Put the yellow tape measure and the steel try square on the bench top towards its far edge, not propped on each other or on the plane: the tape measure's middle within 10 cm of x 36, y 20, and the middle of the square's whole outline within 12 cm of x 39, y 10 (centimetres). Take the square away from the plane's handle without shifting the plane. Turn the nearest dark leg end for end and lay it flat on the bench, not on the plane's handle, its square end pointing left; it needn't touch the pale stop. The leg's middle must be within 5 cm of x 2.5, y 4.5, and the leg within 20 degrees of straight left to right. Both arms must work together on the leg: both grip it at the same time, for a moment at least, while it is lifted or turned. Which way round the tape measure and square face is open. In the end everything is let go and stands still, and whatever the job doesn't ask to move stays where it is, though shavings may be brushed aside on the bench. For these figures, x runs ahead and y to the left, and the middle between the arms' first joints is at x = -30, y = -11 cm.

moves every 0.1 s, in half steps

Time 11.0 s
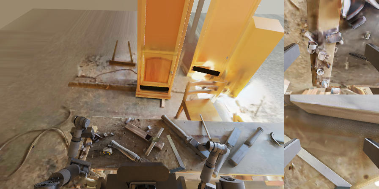C548 R606788362498595531574522436080e606779292 L395785380498600503600502501080e391763322

L513500496500488500479
L525500489499476499479
L548498480499460499492
L564500476499446499500
L578502473499442496500
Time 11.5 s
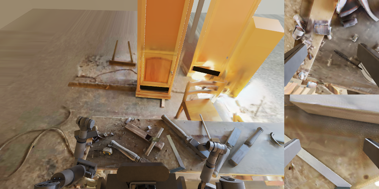C548 R606788362498595531574522436080e606779292 L405784377497600503593501537061e403765321

L578500470499438496500
L579502472499440496500e582506483
L579504472499440496500e576504480
L575508470497440497500
L575510470499440496500
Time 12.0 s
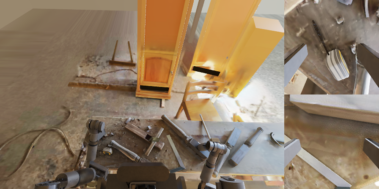C548 R606788362498595531574522436080e606779292 L423784371498600502556499583061e424766317

L572520470499442496500
L568528472497442497500e555510459
L552528476497456497500e524512467
L531524483499472499500
L514514489497486500500
